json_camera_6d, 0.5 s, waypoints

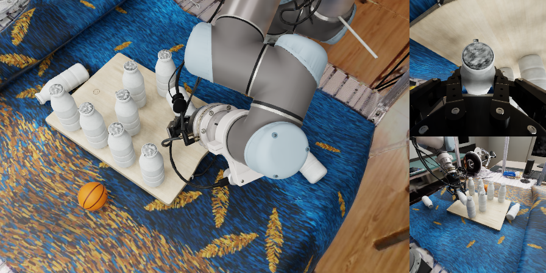R -38 -45 807, -36 -18 92, -89 37 -27, 44. Camera 765, 6 -50 -87
{"arm": {"position": [-0.038, -0.045, 0.807], "rotation": [0.286, 0.914, 0.288, -0.890, 0.365, -0.275], "gripper": 0.044}}

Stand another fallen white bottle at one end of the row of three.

{"arm": {"position": [-0.100, -0.117, 0.683], "rotation": [0.428, 0.900, -0.078, -0.869, 0.387, -0.309], "gripper": 0.004}}
